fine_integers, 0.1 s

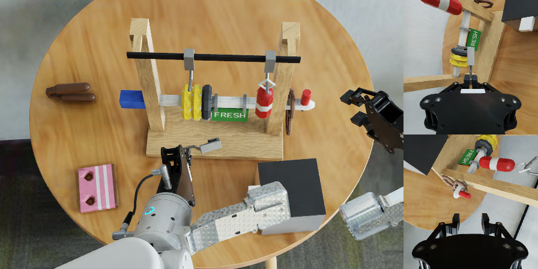R 532 -182 191, 67 47 -57, 36 47 81, 32. L 484 51 139, 79 -8 -60, -60 -20 -77, 4. Camera 150 3 877, 45 3 -89, 2 -100 -2
53177,-18166,19137,9224,22359,10667,3230,48379,5146,13926,-18498,15773,-9926,356

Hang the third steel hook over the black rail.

53185,-18155,19152,9224,22361,10664,3231,47815,4784,15014,-20037,10508,-13489,0
